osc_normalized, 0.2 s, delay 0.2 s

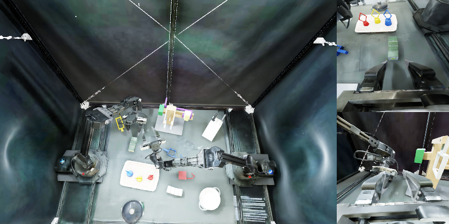R 194 117 159, 93 34 12, 35 -93 -6, 48. L 208 218 43, -79 12 -60, 15 99 0, 53. Camera -205 21 1227, 44 -2 -90, 1 -100 3

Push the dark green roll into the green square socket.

[0.000, 0.000, 0.000, 0.000, 0.000, 0.000, -0.54, -0.032, 0.007, -0.038, -0.002, -0.017, 0.003, -0.73]
